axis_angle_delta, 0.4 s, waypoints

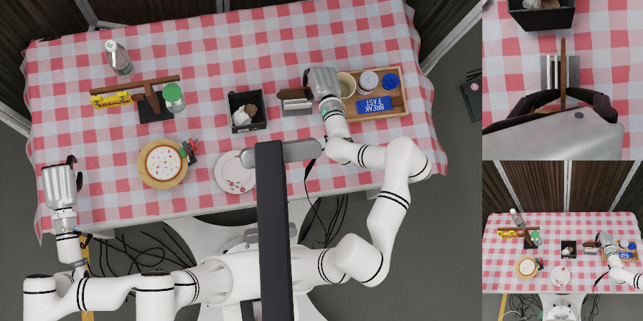R 507 -220 120, 4 35 -94, 100 -7 1, 5, tips 2 84 126, 4 115 131, -8 89 82, -26 88 79, -46 93 78. L 352 437 215, 52 -25 -81, 85 9 52, 26, tips -3 71 131, -1 120 138, 9 85 83, 27 86 78, 45 93 75. Camera 37 37 1814, 17 -2 -99, -14 -99 0

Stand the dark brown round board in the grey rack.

right position: -0.1 0.0 -0.2; rotation: 0.17 0.96 -0.23 0.1; gripper: 0.0; thumb: 0.0 0.0 0.0; index: 0.0 0.0 0.0; middle: 0.0 0.0 0.0; little: 0.0 0.0 0.0
left position: 0.0 0.0 0.0; gripper: 3.0; thumb: 0.0 0.0 0.0; little: 0.0 0.0 0.0
